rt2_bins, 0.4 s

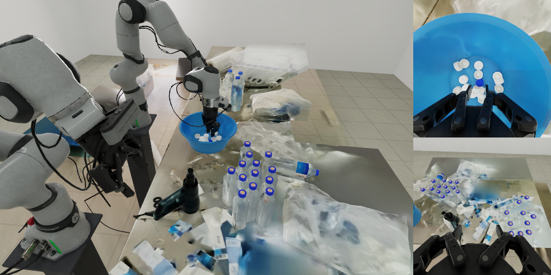R 349 -449 397, 48 -1 -88, -1 -100 1, 90. L 453 231 68, 0 1 -100, 62 -78 0, 40. Camera 552 -826 816, -9 80 -59, 99 11 0

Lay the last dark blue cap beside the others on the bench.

0 128 128 128 128 128 128 0 130 129 120 127 127 140 142
